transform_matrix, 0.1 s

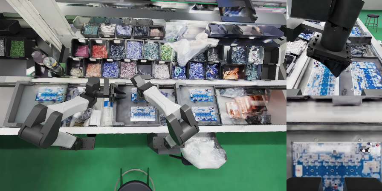R 276 -112 139, 31 -1 -95, 0 -100 1, 3. L 280 5 192, 5 -97 -22, -100 -5 1, 24. Camera 36 -67 956, 31 -6 -95, -1 -100 6
right matrix: 0.952 0.002 0.305 0.276 0.006 -1.000 -0.014 -0.112 0.305 0.015 -0.952 0.139; gripper: 0.003
left matrix: 0.019 -0.999 0.049 0.280 -0.223 -0.052 -0.973 0.005 0.975 0.008 -0.224 0.192; gripper: 0.024

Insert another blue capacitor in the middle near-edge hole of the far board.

right matrix: 0.943 0.002 0.333 0.281 0.002 -1.000 -0.002 -0.112 0.333 0.002 -0.943 0.145; gripper: 0.000
